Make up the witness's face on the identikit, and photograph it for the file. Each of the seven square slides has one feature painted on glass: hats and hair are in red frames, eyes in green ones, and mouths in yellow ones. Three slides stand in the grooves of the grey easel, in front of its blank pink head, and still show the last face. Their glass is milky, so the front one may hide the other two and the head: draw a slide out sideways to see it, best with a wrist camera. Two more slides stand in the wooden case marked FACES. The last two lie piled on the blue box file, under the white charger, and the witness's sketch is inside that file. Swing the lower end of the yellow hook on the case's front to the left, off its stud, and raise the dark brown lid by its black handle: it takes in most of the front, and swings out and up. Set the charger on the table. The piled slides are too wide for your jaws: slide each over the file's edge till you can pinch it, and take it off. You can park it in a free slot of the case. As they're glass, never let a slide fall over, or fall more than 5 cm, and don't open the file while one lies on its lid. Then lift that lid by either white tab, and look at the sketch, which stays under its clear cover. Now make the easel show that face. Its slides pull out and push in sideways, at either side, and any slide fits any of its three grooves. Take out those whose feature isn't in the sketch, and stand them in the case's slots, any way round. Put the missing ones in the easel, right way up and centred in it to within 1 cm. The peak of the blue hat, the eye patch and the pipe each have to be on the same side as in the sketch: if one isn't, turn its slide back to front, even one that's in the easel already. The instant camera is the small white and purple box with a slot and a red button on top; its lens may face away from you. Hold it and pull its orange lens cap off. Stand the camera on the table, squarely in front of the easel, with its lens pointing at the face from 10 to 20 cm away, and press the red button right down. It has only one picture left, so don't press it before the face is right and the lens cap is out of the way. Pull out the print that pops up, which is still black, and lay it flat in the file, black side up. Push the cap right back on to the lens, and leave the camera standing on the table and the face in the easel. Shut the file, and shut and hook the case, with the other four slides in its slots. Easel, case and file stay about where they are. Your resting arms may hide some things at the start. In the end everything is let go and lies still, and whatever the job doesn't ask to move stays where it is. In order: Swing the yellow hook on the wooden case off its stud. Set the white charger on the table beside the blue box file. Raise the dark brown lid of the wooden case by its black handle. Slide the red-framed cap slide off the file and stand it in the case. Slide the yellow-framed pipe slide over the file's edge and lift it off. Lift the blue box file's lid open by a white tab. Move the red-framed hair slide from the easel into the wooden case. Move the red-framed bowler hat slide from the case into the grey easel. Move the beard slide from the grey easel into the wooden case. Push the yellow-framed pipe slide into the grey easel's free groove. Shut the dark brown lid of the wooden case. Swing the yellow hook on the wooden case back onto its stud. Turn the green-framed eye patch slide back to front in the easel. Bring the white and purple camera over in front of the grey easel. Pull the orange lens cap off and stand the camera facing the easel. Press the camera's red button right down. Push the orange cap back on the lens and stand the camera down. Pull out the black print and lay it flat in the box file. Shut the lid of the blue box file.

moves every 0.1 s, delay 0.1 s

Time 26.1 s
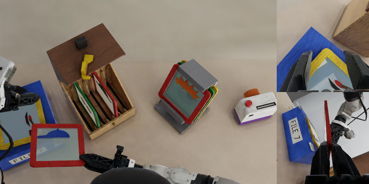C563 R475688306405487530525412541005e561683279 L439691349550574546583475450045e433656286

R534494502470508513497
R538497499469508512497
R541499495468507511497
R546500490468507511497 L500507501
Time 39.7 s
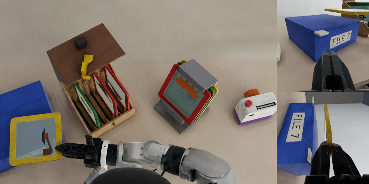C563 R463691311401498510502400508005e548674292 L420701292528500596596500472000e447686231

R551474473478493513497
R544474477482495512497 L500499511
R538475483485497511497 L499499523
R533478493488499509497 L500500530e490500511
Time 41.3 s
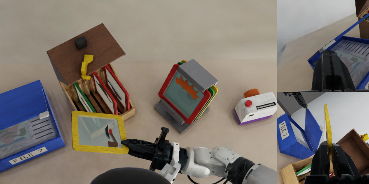C563 R496677310404480518526415545005e572668282 L416673313521502598588543480000e436677233

L482463531499494509500
L479469534496494504500
L478473535495494501500
L474478537493493500500
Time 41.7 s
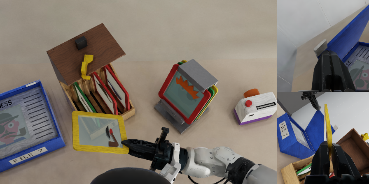C563 R496678310404480518526415545005e572668281 L412661326518508598584551481000e428670242

L473484538492492499500
L479492524495494499500
L486499509498495498500
L503503482500498497500
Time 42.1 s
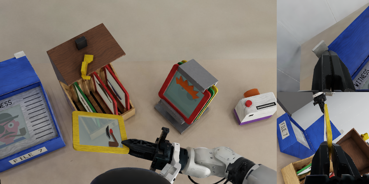C563 R496678310404480518526415546005e572668281 L406658336512516598585550481000e424664249

L517500465501500497500
L528503461501503493500
L533504468503505489500
L538515471501505485500
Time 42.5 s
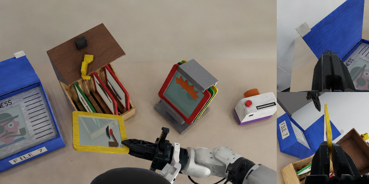C563 R496678310404480518526415546005e572668281 L413663324516517597589541478000e428668238

L541522469499506483500
L544524468497506482500
L544524468496505481500
L546525468494505480500e536510471
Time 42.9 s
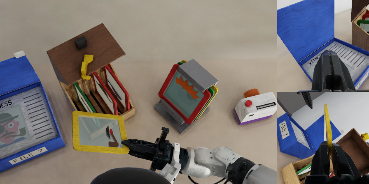C563 R496678310404480518526415546005e572668281 L427674311525517595594518472000e438673227

L547524467494505480500e539507473
L531515479496503488500
L516506492498502495500
L504500500
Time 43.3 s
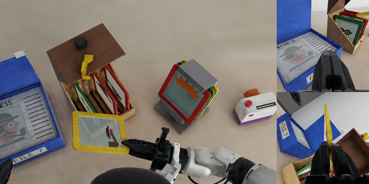C563 R496678310404480518526415546005e572668281 L438680303532518593595501467000e447675219

hold
hold
hold
Re500513491
Re499525483
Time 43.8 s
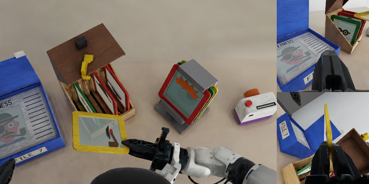C563 R496679310403482518525415547005e571671280 L438680303532518593594500467000e447675219

R500495502e495532478
R499492503503500501497e490531479
R501495502e486533478
R503498502e482534476
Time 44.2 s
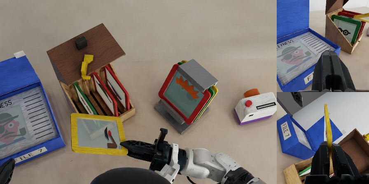C563 R495678310403481517525415546005e569679275 L438680303532518593595500467000e447675219

R505501503
R505502503
R504504501
R501504498
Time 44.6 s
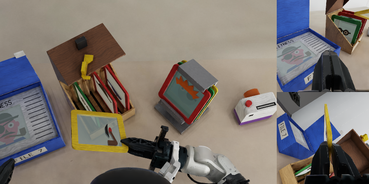C563 R496677311404481518526415545005e566684271 L438680303532518593595500468000e447675219

R500502498
R500501498
hold
hold
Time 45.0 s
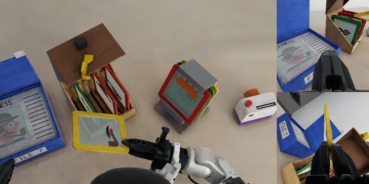C563 R496678310404481519526415546005e566686270 L438680303532518593595500468000e447675219

hold
hold
R496491500489502504497 L514496503503511494500
R493481500477504507497 L528491507506521487500
